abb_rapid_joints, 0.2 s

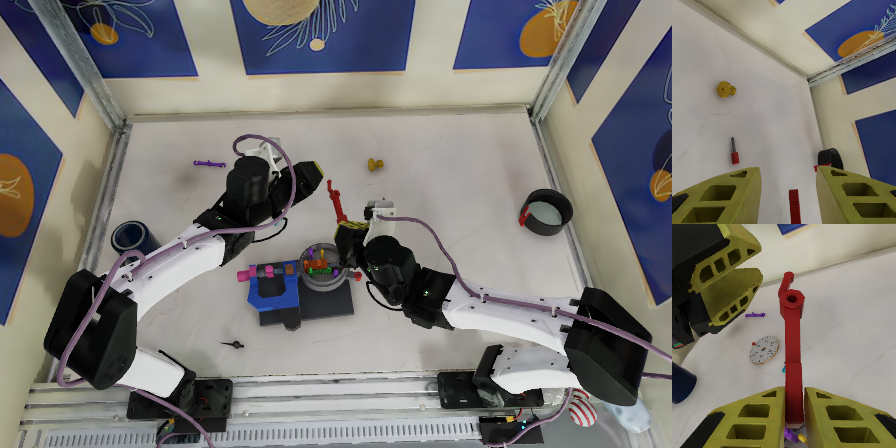R joints 58 71 35 17 28 38, 273 -29 209, 85 45 -29, 29 -85 -45, 8. L joints -33 84 54 11 9 -55, 377 30 241, 70 -64 -32, -15 -57 80, 27. Camera -175 -7 977, 51 0 -86, -3 -100 -1
T_ROB_R: MoveAbsJ [57.5,70.9,35.4,16.7,28.0,37.8], vmax, fine, tool0;
T_ROB_R: g_MoveTo 7.8;
T_ROB_L: MoveAbsJ [-32.8,84.0,54.3,11.4,9.1,-55.0], vmax, fine, tool0;
T_ROB_L: g_MoveTo 27.3;

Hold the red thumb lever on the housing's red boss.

T_ROB_R: MoveAbsJ [62.7,65.6,33.5,5.3,34.8,37.7], vmax, fine, tool0;
T_ROB_R: g_MoveTo 0.0;
T_ROB_L: MoveAbsJ [-32.7,83.3,54.0,11.0,9.5,-54.8], vmax, fine, tool0;
T_ROB_L: g_MoveTo 27.2;
